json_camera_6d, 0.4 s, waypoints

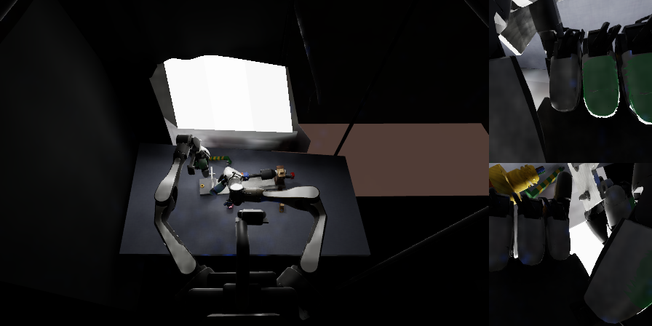R -133 112 1303, -86 17 48, -32 55 -77, 69, tips 27 121 72, 30 27 78, 19 75 5, 35 73 -7, 50 72 -24. L -186 58 1332, 68 70 19, -11 -15 98, 18, tips 39 -99 65, 37 -55 68, 19 -76 8, 34 -74 -5, 46 -74 -24. Camera 1294, 1 -54 -84
{"right": {"position": [-0.133, 0.112, 1.303], "rotation": [0.393, 0.816, 0.424, -0.320, 0.554, -0.769], "gripper": 0.069, "thumb": [0.027, 0.121, 0.072], "index": [0.030, 0.027, 0.078], "middle": [0.019, 0.075, 0.005], "ring": [0.035, 0.073, -0.007], "little": [0.050, 0.072, -0.024]}, "left": {"position": [-0.186, 0.058, 1.332], "rotation": [-0.720, 0.694, 0.025, -0.114, -0.153, 0.982], "gripper": 0.018, "thumb": [0.039, -0.099, 0.065], "index": [0.037, -0.055, 0.068], "middle": [0.019, -0.076, 0.008], "ring": [0.034, -0.074, -0.005], "little": [0.046, -0.074, -0.024]}}

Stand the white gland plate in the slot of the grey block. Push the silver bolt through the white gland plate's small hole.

{"right": {"position": [-0.133, 0.112, 1.302], "rotation": [0.393, 0.817, 0.423, -0.320, 0.552, -0.770], "gripper": 0.075, "thumb": [0.027, 0.121, 0.072], "index": [0.030, 0.028, 0.078], "middle": [0.019, 0.075, 0.005], "ring": [0.035, 0.073, -0.007], "little": [0.050, 0.072, -0.024]}, "left": {"position": [-0.182, 0.058, 1.333], "rotation": [-0.720, 0.694, 0.024, -0.117, -0.156, 0.981], "gripper": 0.000, "thumb": [0.039, -0.100, 0.065], "index": [0.037, -0.055, 0.068], "middle": [0.019, -0.076, 0.008], "ring": [0.034, -0.074, -0.005], "little": [0.046, -0.074, -0.024]}}
